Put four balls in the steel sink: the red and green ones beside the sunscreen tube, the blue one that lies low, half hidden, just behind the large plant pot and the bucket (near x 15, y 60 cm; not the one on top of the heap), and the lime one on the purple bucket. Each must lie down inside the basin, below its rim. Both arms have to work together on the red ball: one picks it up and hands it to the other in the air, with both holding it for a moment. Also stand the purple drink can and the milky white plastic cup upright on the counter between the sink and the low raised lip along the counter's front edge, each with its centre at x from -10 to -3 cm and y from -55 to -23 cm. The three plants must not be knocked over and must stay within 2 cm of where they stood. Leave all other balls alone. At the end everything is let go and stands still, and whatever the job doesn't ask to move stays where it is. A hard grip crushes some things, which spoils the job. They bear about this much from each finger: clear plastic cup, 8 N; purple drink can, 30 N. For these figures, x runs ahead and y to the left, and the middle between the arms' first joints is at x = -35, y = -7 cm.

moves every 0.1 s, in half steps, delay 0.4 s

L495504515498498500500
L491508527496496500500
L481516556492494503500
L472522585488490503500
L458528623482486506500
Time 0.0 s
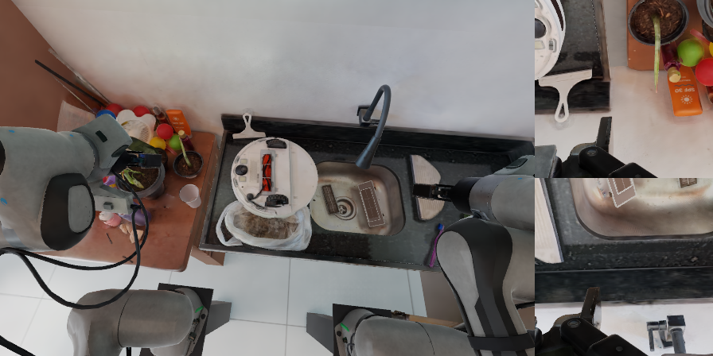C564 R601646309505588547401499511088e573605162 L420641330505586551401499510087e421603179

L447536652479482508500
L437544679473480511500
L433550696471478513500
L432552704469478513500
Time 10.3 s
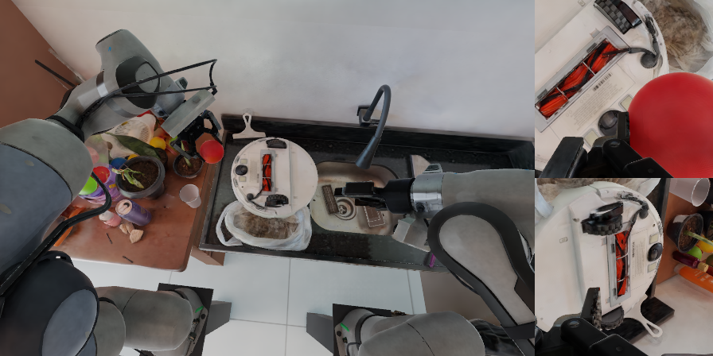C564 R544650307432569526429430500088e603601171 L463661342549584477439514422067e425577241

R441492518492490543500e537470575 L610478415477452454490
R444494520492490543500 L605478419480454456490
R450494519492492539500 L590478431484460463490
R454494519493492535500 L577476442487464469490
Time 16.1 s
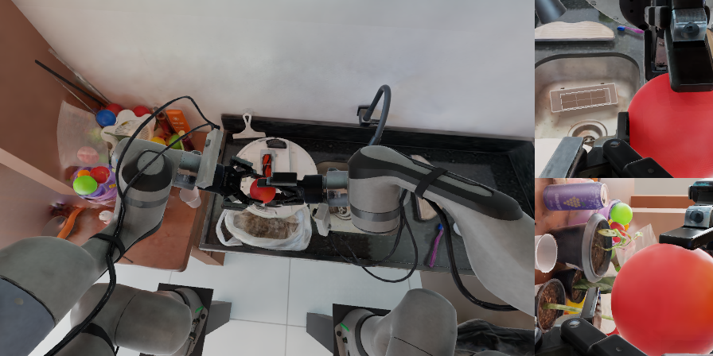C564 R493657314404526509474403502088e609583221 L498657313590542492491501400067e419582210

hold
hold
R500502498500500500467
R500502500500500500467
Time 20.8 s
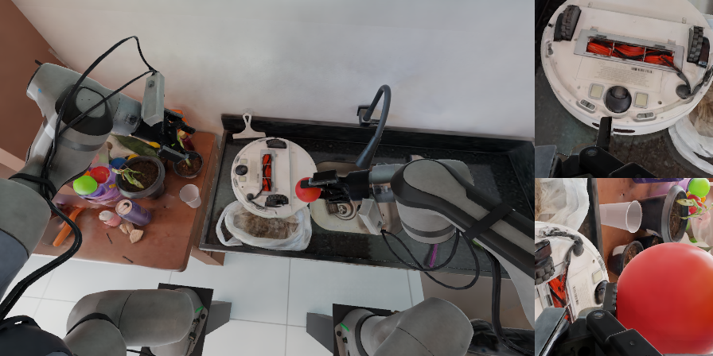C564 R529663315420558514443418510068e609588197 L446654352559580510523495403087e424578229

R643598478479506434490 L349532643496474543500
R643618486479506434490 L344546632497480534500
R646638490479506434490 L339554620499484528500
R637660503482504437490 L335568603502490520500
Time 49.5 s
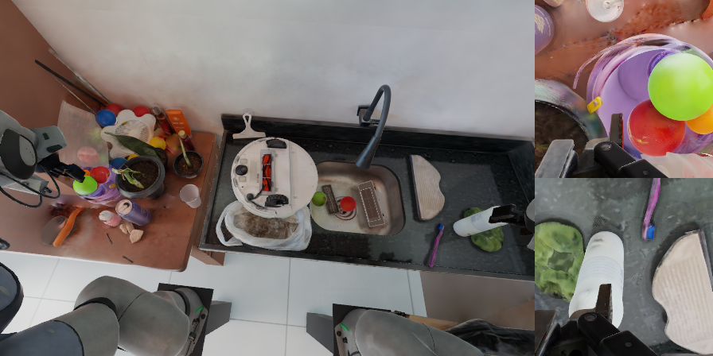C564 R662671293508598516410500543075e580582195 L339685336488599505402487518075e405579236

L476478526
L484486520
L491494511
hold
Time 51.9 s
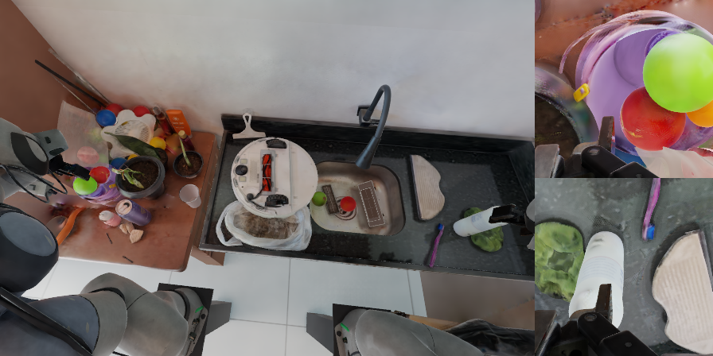C564 R662671293508598516410500543075e580582195 L337696342493599513402491518086e412580253

L471564493491498507500
L475544494492498505500
L480528496494500505500
L481516496494500505500
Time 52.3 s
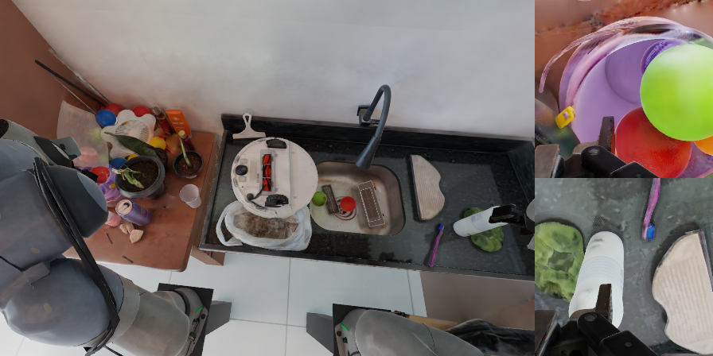C564 R662671293508598516410500543075e580582195 L335707343489599510402487517086e418583268

L484512498
L486512497
L487514495
L487514495
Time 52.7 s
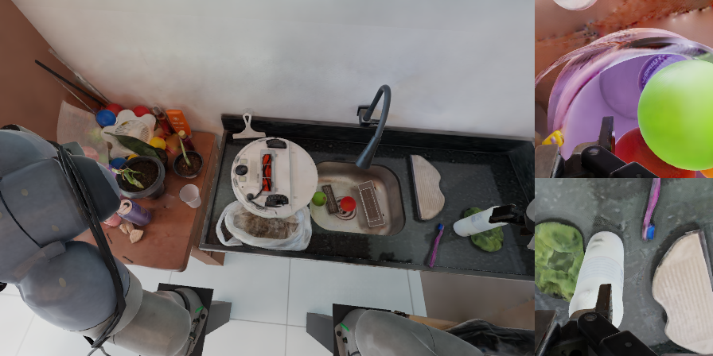C564 R662671293508598516410500543075e580582195 L334711342488599509403486518086e419585273

L492512497
L494508499
L496504502
L500500502
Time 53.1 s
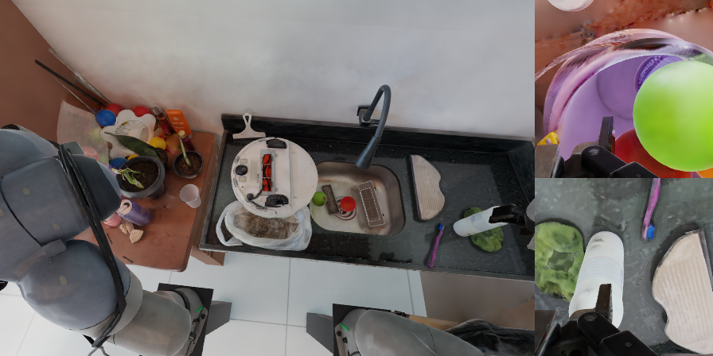C564 R662671293508598516410500543075e580582195 L333711342487599508403486518086e419585275

hold
L502496500
L502496500
L502496500
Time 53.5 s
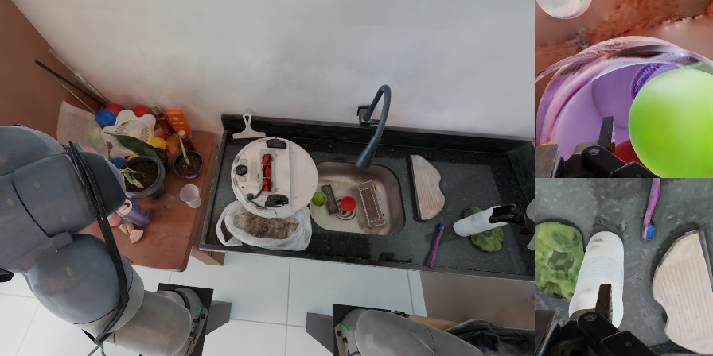C564 R662671293508598516410500543075e580582195 L332713342486599506403485518086e419586277

L504496500
L504496500
L504496500
L504496500
L504496500502500498469
L504496500502500498469
L504496500502500498470
L504494500502500498487
L508482497502500498489
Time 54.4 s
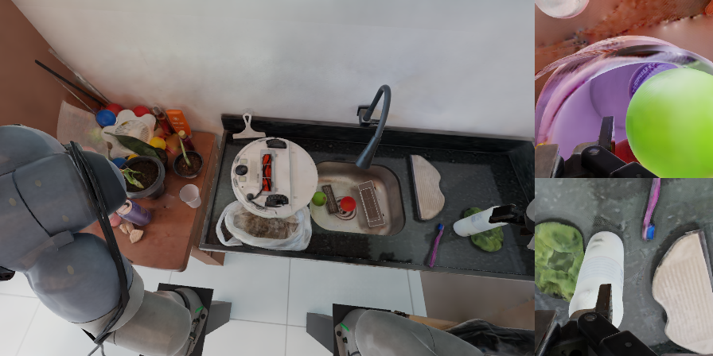C564 R662671293508598516410500543075e580582195 L331713342486599506403485518084e419586277

L510468497500500498489
L513440493500500498489
L519418490
L529402487
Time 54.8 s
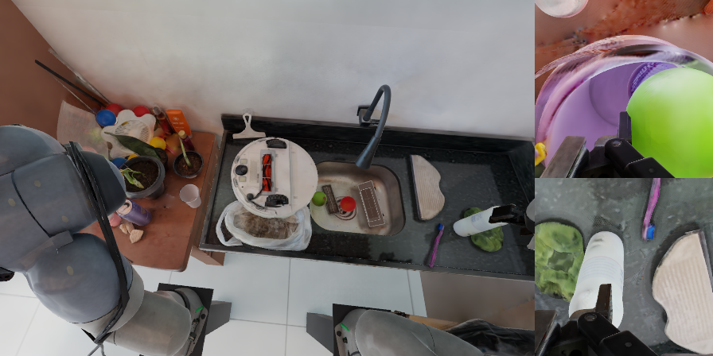C564 R662671293507598516410500543075e580582195 L331712342486599507403485517066e419586276

L537398488
L560392480501498494490
L580388476503498494490
L610376469507498493490
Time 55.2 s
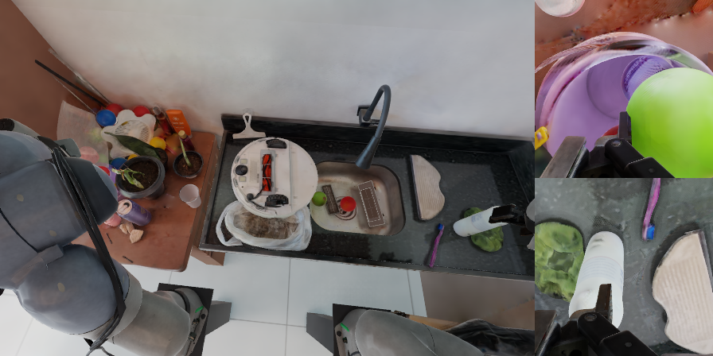C564 R662671293507598516410500543075e580582195 L331703341484599506403483518066e417583266

L629366467510500495490
L653384459510500499490
L666410453506498501490
L680454450
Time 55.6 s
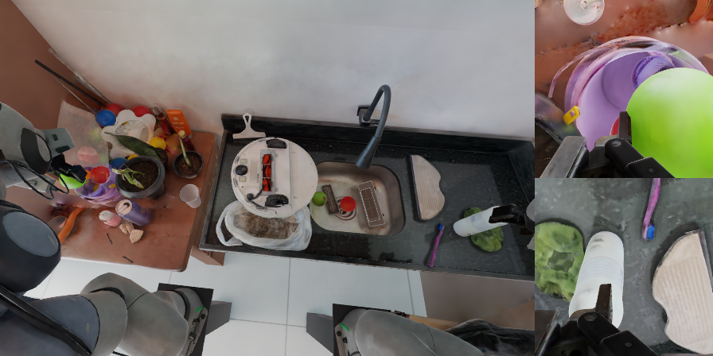C564 R662671293507598516410500543075e580582195 L340688338486599503403485518066e409580242

L684488452499498508490
L684508452497498510490
L682516452497496510490
L680518454499496508490
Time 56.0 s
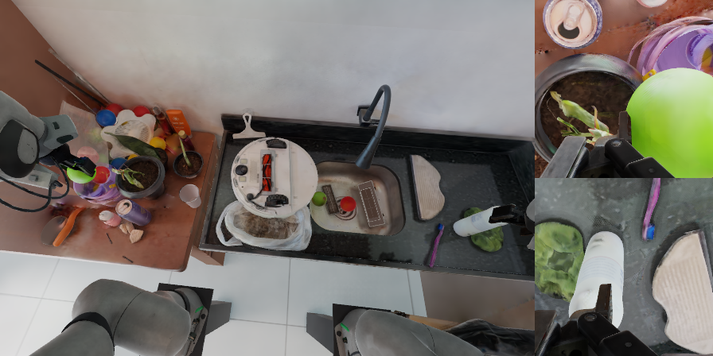C564 R662671293507598516410500543075e580582195 L365670334491599508402489518066e404583217

L683516456
L689516457500496498490
L691518459
L691520461500498496490
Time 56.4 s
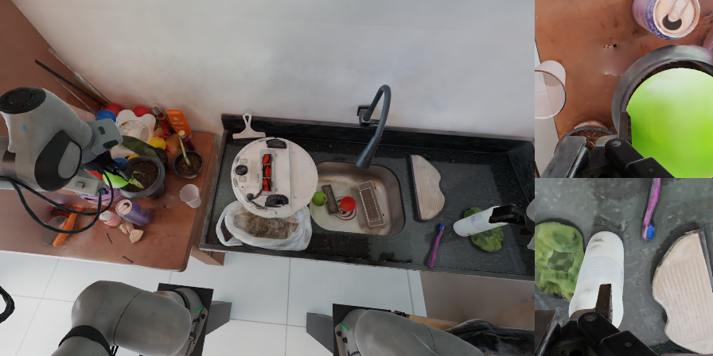C564 R662671293507598516410500543075e580582195 L394670329488599508403487519066e405587205

L689522463500498496490
L690526465499498494490
L690528471501500494490
L690532475501500492490
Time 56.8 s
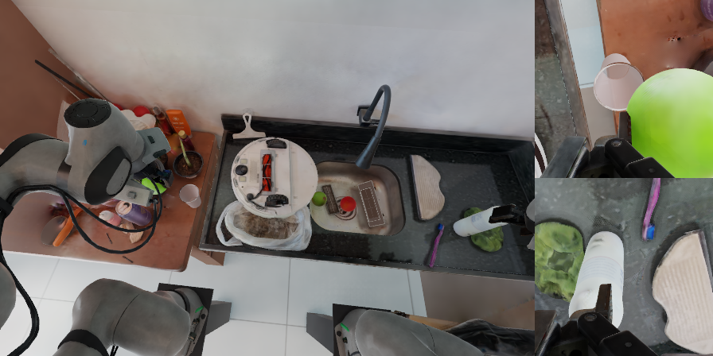C564 R662671293507598516410500543075e580582195 L424672324490599509403489520066e406588202

L693538481501500494490
L693544485499498494490
L698548487497498494490
L700546488495498494490
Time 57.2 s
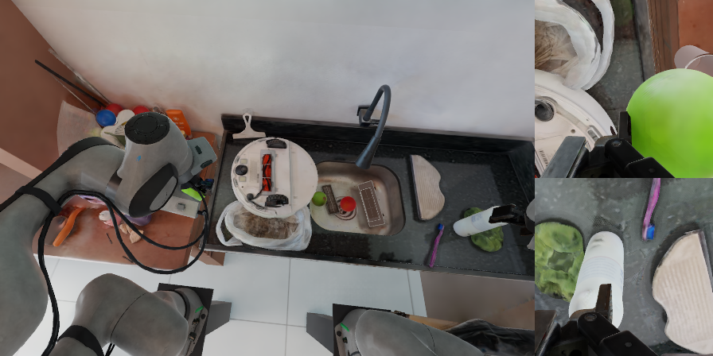C564 R662671293507598516410500543075e580582195 L453673319496599511403493522066e405587205

L704544490495500494490
L708544492495500494490
L712546489493500495490
L714550489493500495490
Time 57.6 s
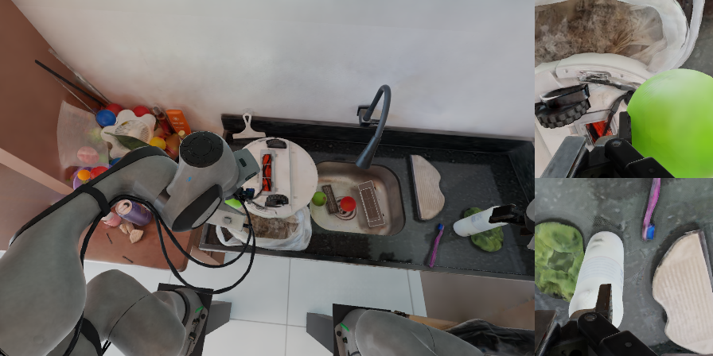C564 R662671293507598516410500543075e580582195 L481676314502599515403498524066e409583213

L716554487493500495490
L716562489493498495490
L714572489494498497490
L709586496496498498490
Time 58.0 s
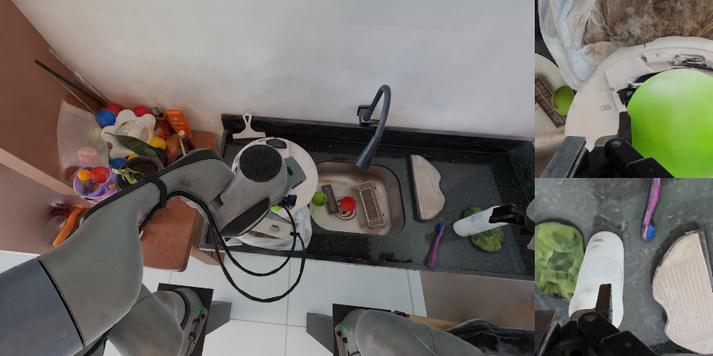C564 R662671293507598516410500543075e580582195 L510679312507598517404503527066e420578225

L705600502496500500490
L691614505
L682626508494498503490
L656622511496496502490
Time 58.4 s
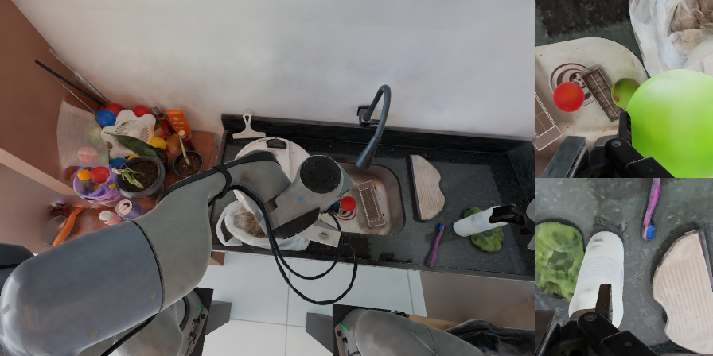C564 R662671293507598516410500543075e580582195 L539683309512598517404507528066e436578240

L636612511496496502490
L601592510
L575572511
L545552510
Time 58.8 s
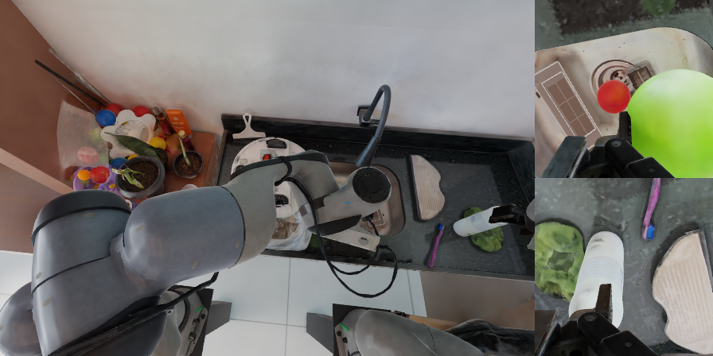C564 R662671293507598516410500543075e580582195 L564695309513598516405508529066e453584256

L525540508502496504490
L513534505503496506490
L506532503503496506490
L504534502503496506490
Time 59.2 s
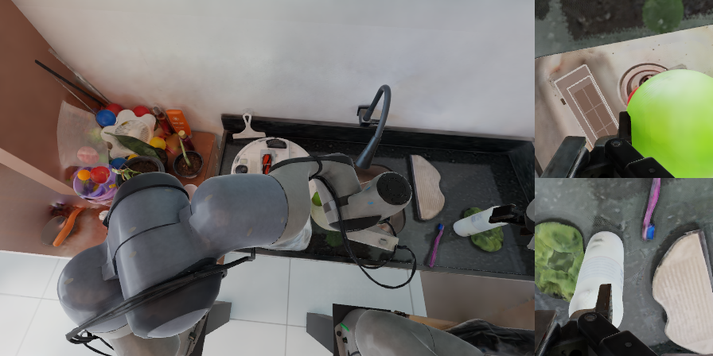C564 R662671293507598516410500543075e580582195 L576703309514598513405510529066e464591265

L502536500503496506490
L504534498501496506490
L504526498
L504514502
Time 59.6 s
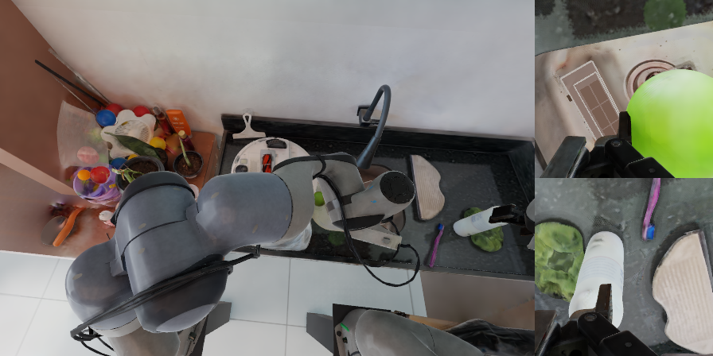C564 R662671293507598516410500543075e580582195 L577703310514598514405510528066e466592266

L502502504
L500496504
L498492502
L496494498
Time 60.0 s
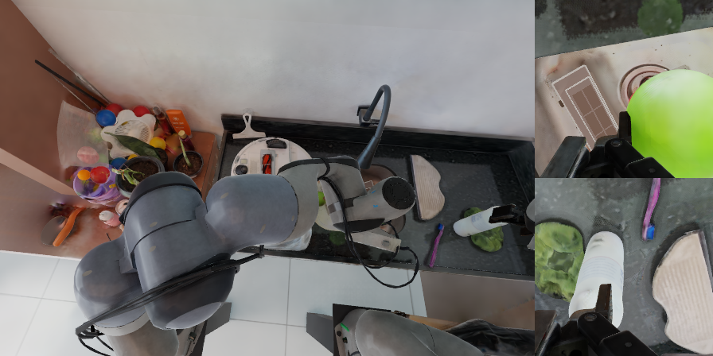C564 R662671293507598516410500543075e580582195 L578708310512598514404507527066e468594266

L496496496
L494498497
L494498497
L494498497
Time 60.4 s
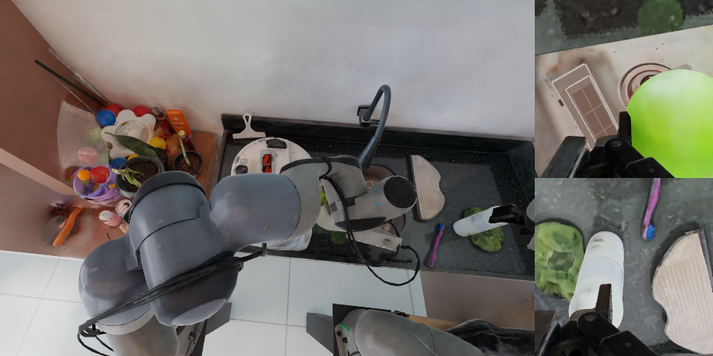C564 R662671293507598516410500543075e580582195 L578708310512598515404507526066e468594267

L494498497
L494498497
L498510500
L501524506
L508552515
L516578525
L529612533
L540636540
L551648545
L555652549
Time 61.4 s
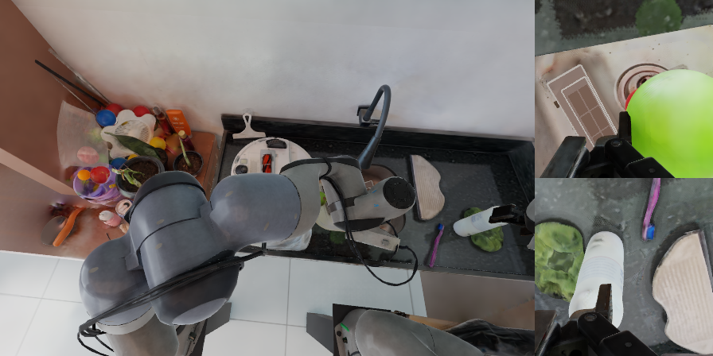C564 R662671293507598516410500543075e580582195 L577711311510598515404506527066e470596268

L553650547496498496490
L548646543494498499490
L540640538490496501490
L534636537488496501490
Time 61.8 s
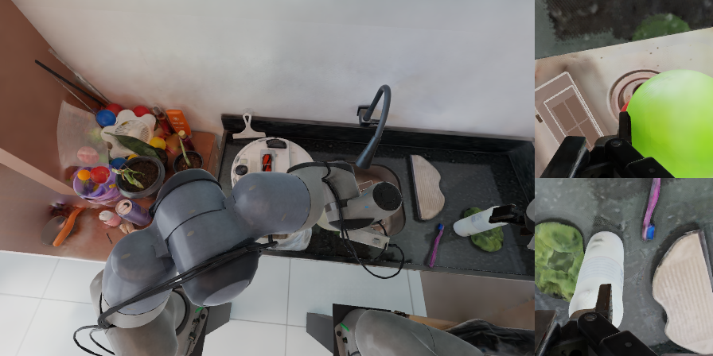C564 R662671293507598516410500543075e580582195 L579729316510598515404505527066e477605274

L529624531490498499490
L527614526490498499490
L526598520492500499490
L526586518494500497490
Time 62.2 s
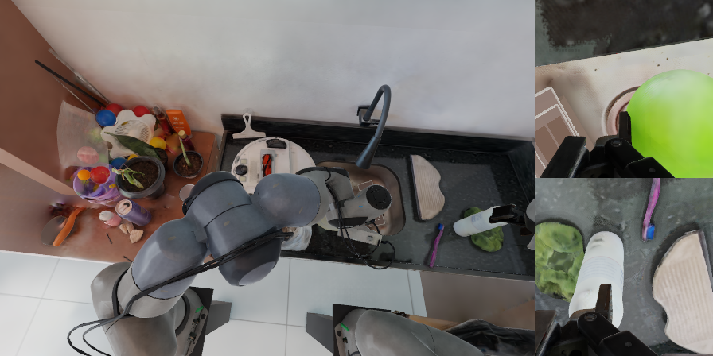C564 R662671293507598516410500543075e580582195 L581749320507599511403504524066e484619280

L523570514496502496490
L523560512496502496490
L521542510497502494490
L519528508497502494490
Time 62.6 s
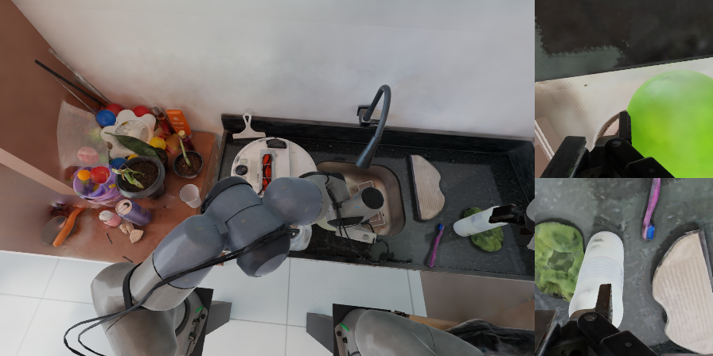C564 R662671293507598516410500543075e580582195 L582764323505600508403503523066e489631283

L517518506
L515514507
L515514505
L513514505
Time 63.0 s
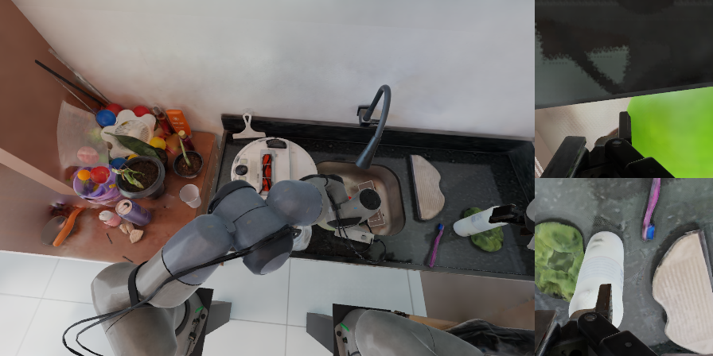C564 R662671293507598516410500543075e580582195 L583770323505600508403503523066e490636284

L512516503
L508514501
L506510499
L504504500
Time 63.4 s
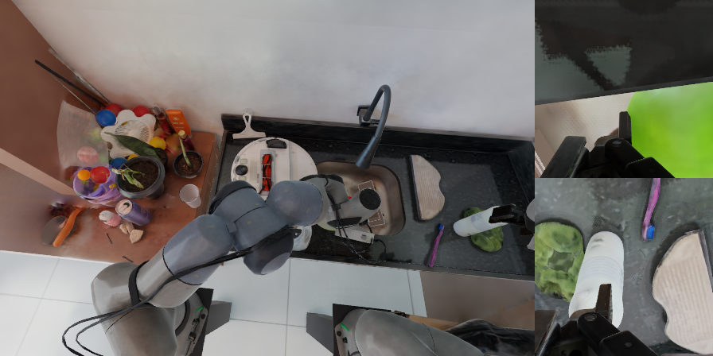C564 R662671293507598516410500543075e580582195 L584770324506600508403504523066e490637285

hold
L500494500
L498494500
L496496498
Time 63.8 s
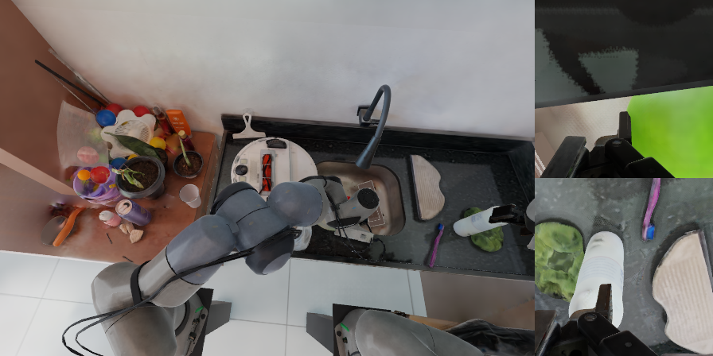C564 R662671293507598516410500543075e580582195 L585772324508599507403506523066e491639285

L496496498
L496498498
L496498498
L496498498
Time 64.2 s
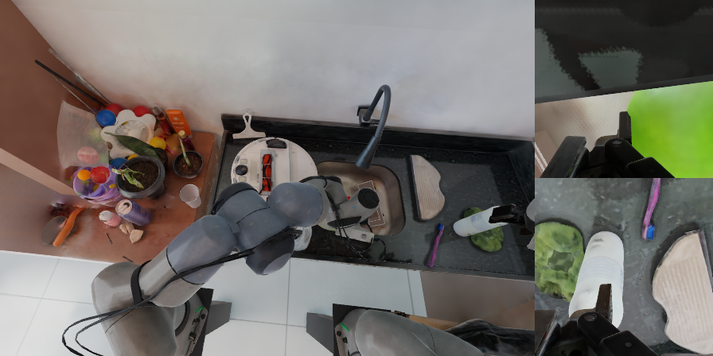C564 R662671293507598516410500543075e580582195 L586772324508599507403506523066e491639285

L496498498
L496496498500500502514
L496496498500500502510
L494480497500500502510
L492462497
L489426493
L487394487502500502500
L482354476508504499500
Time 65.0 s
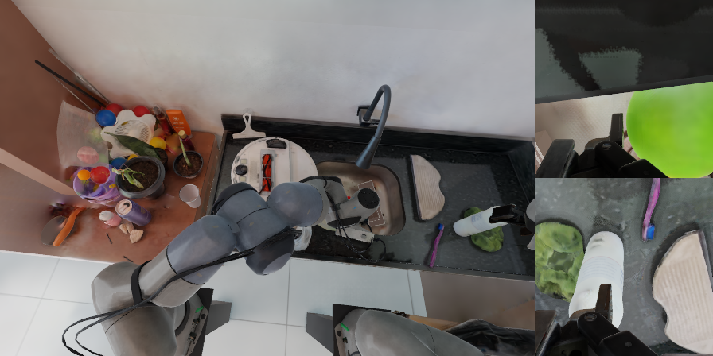C564 R662671293507598516410500543075e580582195 L586772324508599507403506523076e491638284

L477326466514506497500
L447308453512504497500
L420302448512502499500
L390306447508500501500
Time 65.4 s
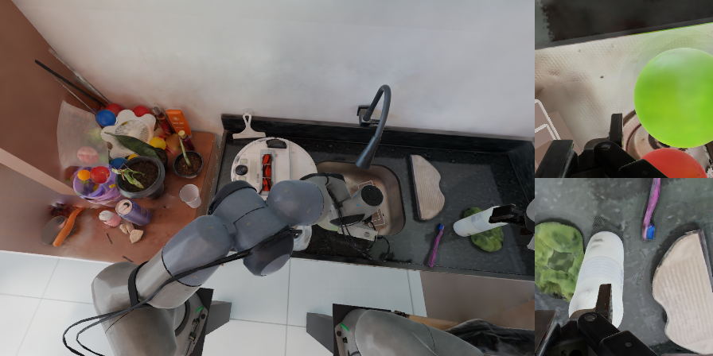C564 R662671293507598516410500543075e580582195 L587761325510599509403507524075e489630282

L370314444
L346330451
L329344459
L308370473
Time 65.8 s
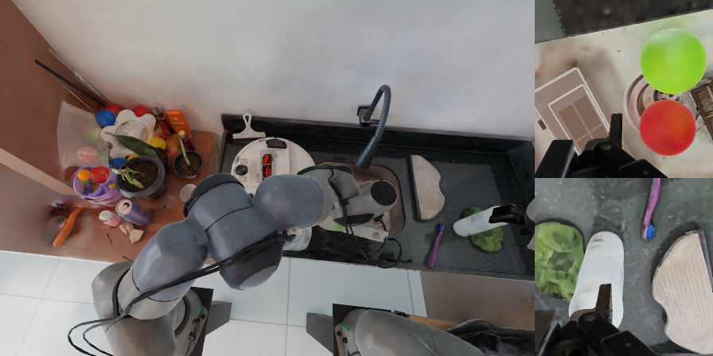C564 R662671293507598516410500543075e580582195 L584732320513598514404508528075e479610275

L296390486
L285414497
L281428503
L282436507
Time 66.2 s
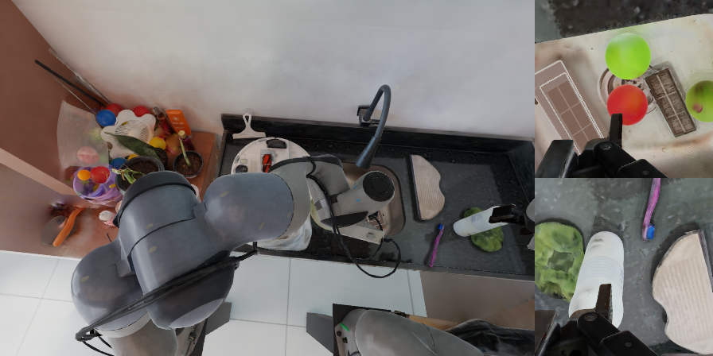C564 R662671293507598516410500543075e580582195 L564707315512598514404508526075e461589263

L282438511
L284438513
L288436515
L291438517
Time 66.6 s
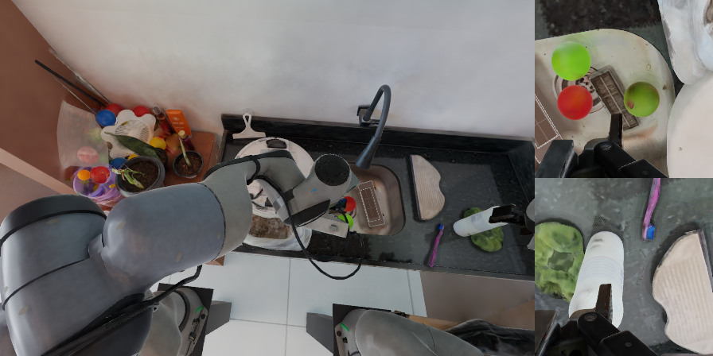C564 R662671293507598516410500543075e580582195 L534695317512599513404508526075e440579247

L293438518504500500500
L295442522
L296444526504498498500
L296450534502496500500
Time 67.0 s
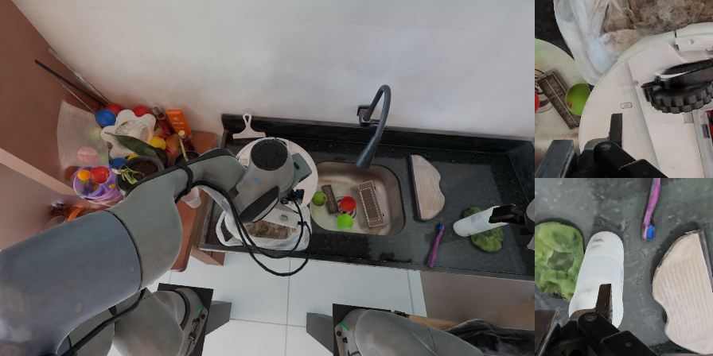C564 R662671293507598516410500543075e580582195 L503687321511599513404507526075e423578231

L293454540
L292458549503496506500
L290462555501494506500
L291464563499492506500
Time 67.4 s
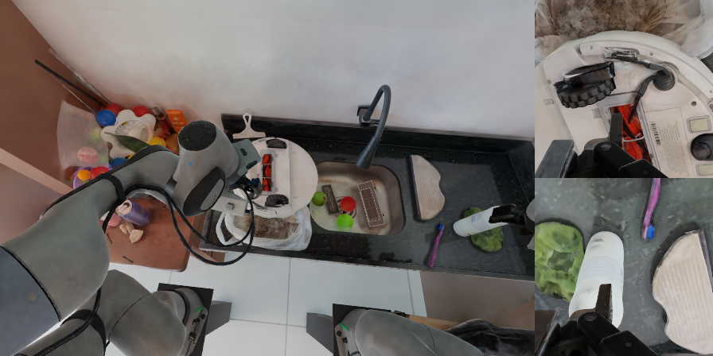C564 R662671293507598516410500543075e580582195 L473680325515598510404512525075e411581217

L288464569497492508500
L286466575495490511500
L283472582491490513500
L282478588487490515500
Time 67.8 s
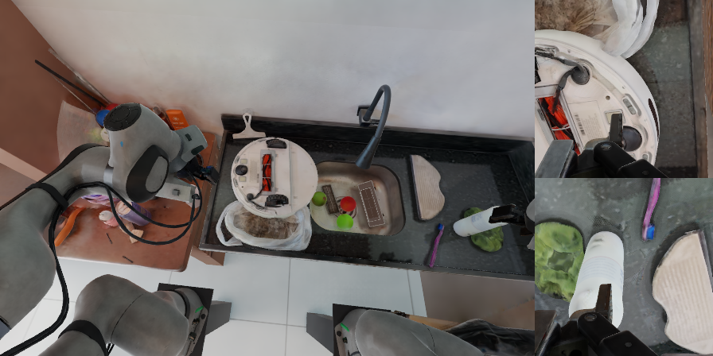C564 R662671293507598516410500543075e580582195 L444675331518598509404516521075e407584211

L278484590485490516500
L276484592484490518500
L278484592483490516500
L284484592483492512500
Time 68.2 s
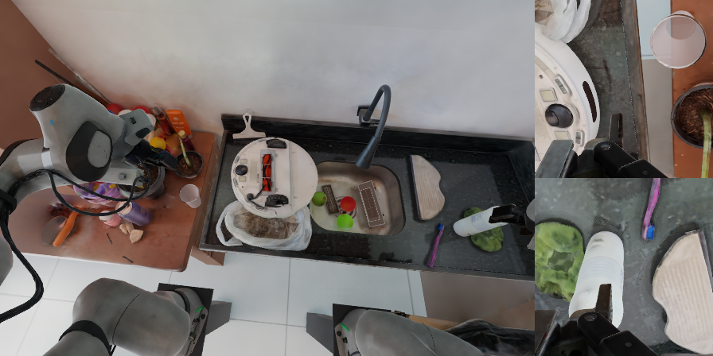C564 R662671293507598516410500543075e580582195 L415670339522597510403520516075e407583216

L288486591483492512500
L300510592481492512500
L314536591481494514500
L346578588481498516500
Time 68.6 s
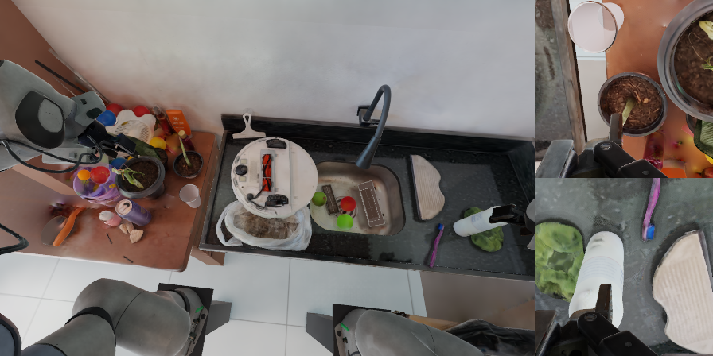C564 R662671293507598516410500543075e580582195 L385668349521597507403521510075e410579234

L372614583483500516500
L402628570485500514500
L422628560487502509500
L438600546491502509500
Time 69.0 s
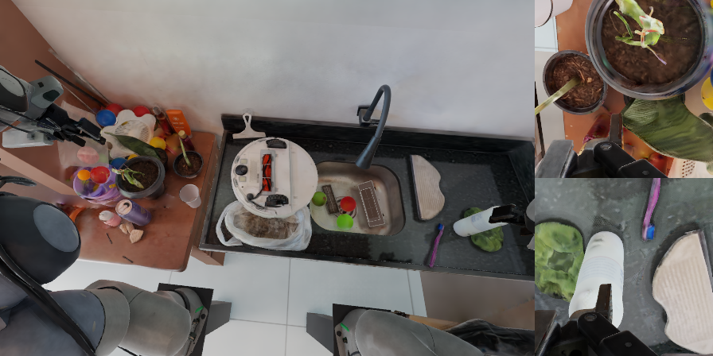C564 R662671293507598516410500543075e580582195 L360669360522597505402521505075e415581260

L449572537495502507500
L462538526497502506500
L472518517
L479506512
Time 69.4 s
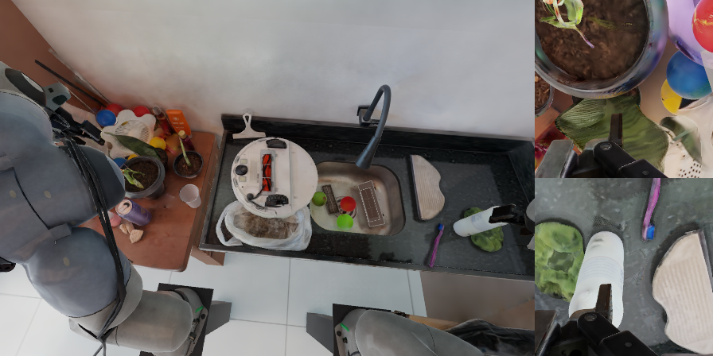C564 R662671293507598516410500543075e580582195 L350687368519598500402519504075e417589282

L483506510
L483508508
L484510506
L484512506
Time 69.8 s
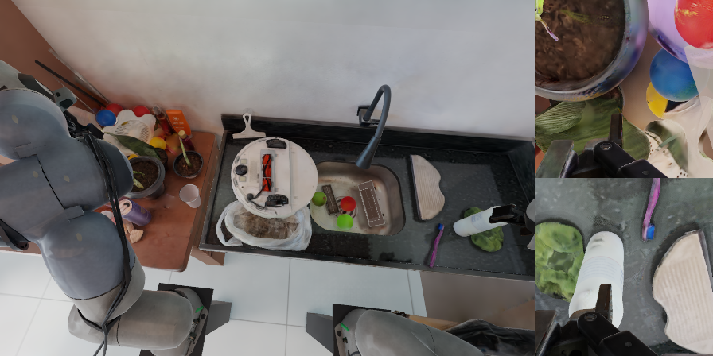C564 R662671293507598516410500543075e580582195 L347691370518598499402518504075e416593287

L486510503
L488510501
L492506501
L496502498
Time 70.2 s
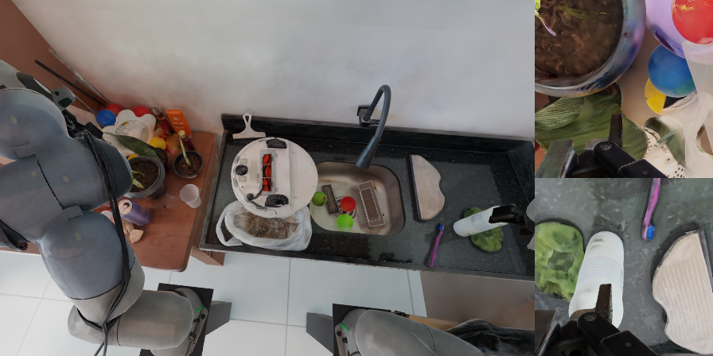C564 R662671293507598516410500543075e580582195 L346691371518598500402518504075e415594288

hold
L500496496
L499496494
L502496496
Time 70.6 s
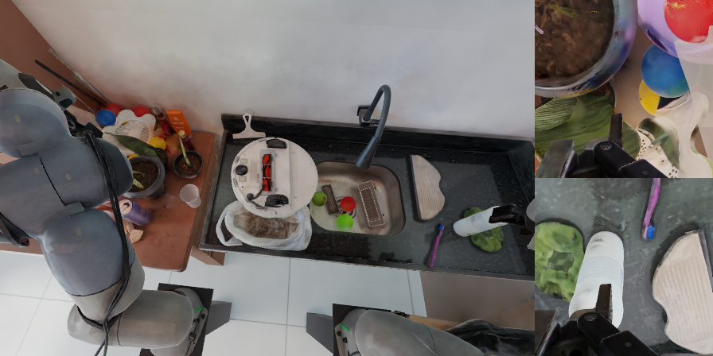C564 R662671293507598516410500543075e580582195 L345692372517599499402517505075e415595289

L502496496
L504496498
L504496498
L504496498
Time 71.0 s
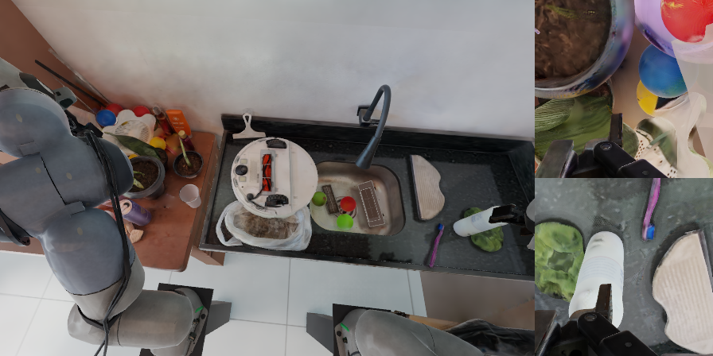C564 R662671293507598516410500543075e580582195 L345692372516599498401516505075e415595289

L504496498
L506512499500498500505
L508526499500498500505
L510552501498500498505
L512576503
L509592505496500498500
L503600508496500496500
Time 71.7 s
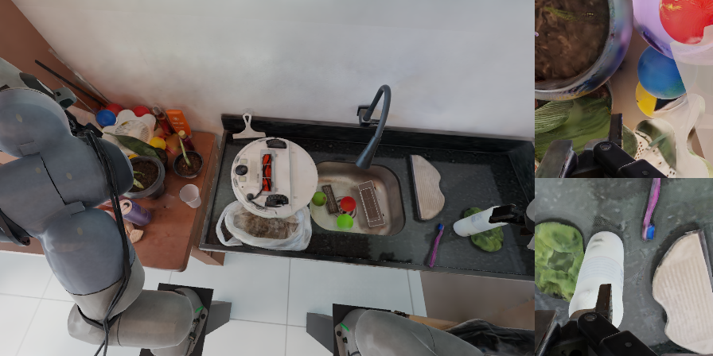C564 R662671293507598516410500543075e580582195 L345693371516599498401516505080e415595290

L501600508495500494500
L499596512497500492500
L497588514497500492500
L498580516497498492500
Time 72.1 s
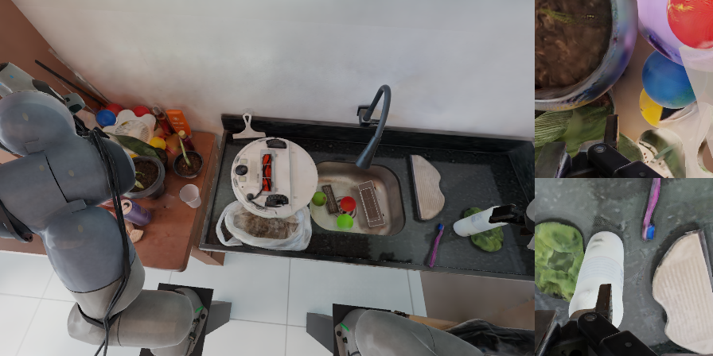C564 R662671293507598516410500543075e580582195 L347702371516599495401516506080e414597292

L496572519495498492500
L498568518497498492500
L500566516497498492500
L501564512497496492500
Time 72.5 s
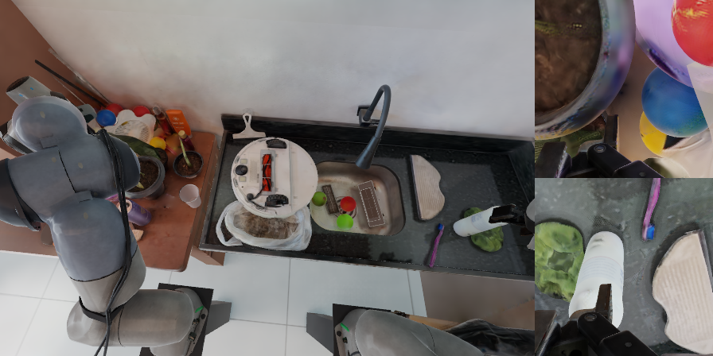C564 R662671293507598516410500543075e580582195 L347714370518598491402518505080e413602297

L501558512499496494500
L501554510499496494500
L501540512502496496500
L499530514504496496500
